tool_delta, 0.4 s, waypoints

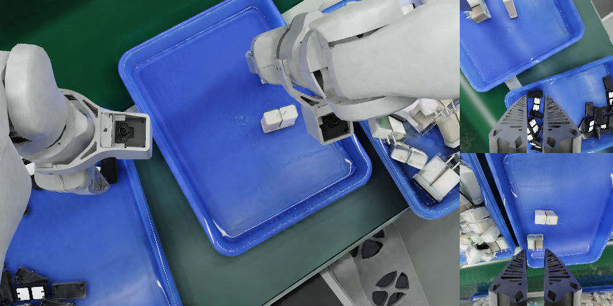R 60 703 287, -14 91 40, -94 1 -34, 48. L -174 719 130, 0 100 1, 1 1 -100, 44. Camera 767, 0 98 20, 100 0 0

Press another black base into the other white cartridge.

R502502499500499500501 L500499500500500500501
